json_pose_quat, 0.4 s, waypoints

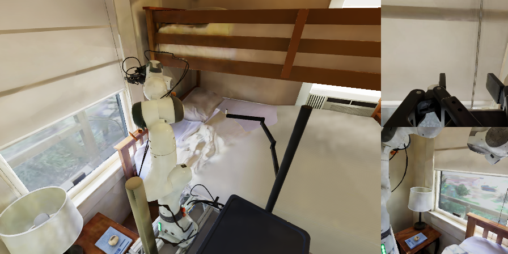R 649 -354 922, 98 22 1, 22 -98 4, 57. Camera -412 395 1276, 49 -69 -53, -82 -58 0
{"arm": {"position": [0.649, -0.354, 0.922], "rotation": [0.065, -0.698, -0.091, -0.707], "gripper": 0.057}}

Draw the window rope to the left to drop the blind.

{"arm": {"position": [0.714, -0.373, 0.929], "rotation": [0.065, -0.705, -0.064, -0.704], "gripper": 0.049}}
